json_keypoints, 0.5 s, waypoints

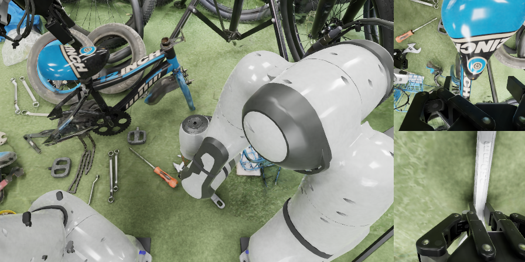R 276 2 13, 1 1 -100, -67 74 0, 22. L 499 325 451, 18 -29 -94, 91 41 5, 89. Camera -108 -3 908, 54 0 -84, -1 -100 0
{"right": {"points": [275.1, 1.2, 133.3, 290.0, -13.0, 13.2, 262.2, 17.8, 13.3]}, "left": {"points": [476.8, 359.3, 564.0, 548.2, 347.3, 454.0, 449.1, 302.8, 448.2]}}

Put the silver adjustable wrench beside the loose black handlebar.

{"right": {"points": [318.4, -34.2, 293.1, 321.8, -38.3, 172.8, 313.1, -20.2, 173.6]}, "left": {"points": [476.7, 359.4, 563.9, 548.2, 347.2, 453.9, 449.1, 302.8, 448.1]}}
